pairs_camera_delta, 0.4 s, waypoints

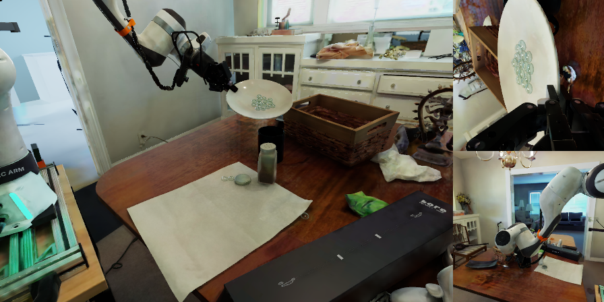R 25 -214 829, 78 63 -3, -35 46 82, 8. Camera 382, -6 -89 -46

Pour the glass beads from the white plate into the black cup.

position x=+5 y=-4 z=-2 rotation rx=+4.4 ry=-1.6 rz=+0.1 grip=-8
